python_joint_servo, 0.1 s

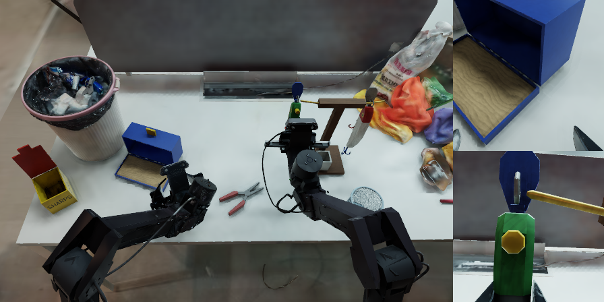R joints 18 116 66 56 17 -1, 567 -163 203, 100 3 6, 3 -100 0, 24. L joints -35 111 60 4 -53 -40, 433 177 66, 77 43 -48, 48 -88 -2, 81. Camera -1 6 867, 57 2 -82, 5 -100 1
right.servo_j([0.320, 2.016, 1.152, 0.970, 0.302, -0.023])
right.gripper.move(0.024)
left.servo_j([-0.607, 1.937, 1.044, 0.071, -0.922, -0.693])
left.gripper.move(0.081)

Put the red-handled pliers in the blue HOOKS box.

right.servo_j([0.315, 2.021, 1.140, 0.999, 0.293, -0.029])
right.gripper.move(0.000)
left.servo_j([-0.614, 1.835, 0.819, 0.492, -0.566, -0.289])
left.gripper.move(0.082)
